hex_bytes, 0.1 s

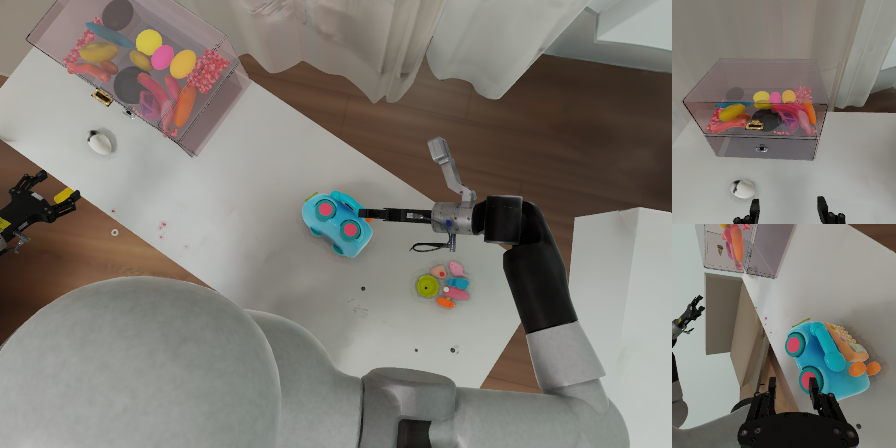R 72 920 121, -84 53 12, 54 84 8, 40. L -531 867 164, 41 57 71, 86 0 -50, 69. Camera 1123, 0 99 11, 100 0 0

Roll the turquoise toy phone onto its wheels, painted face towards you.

8078438187B674B7A56A8800800800800800800000
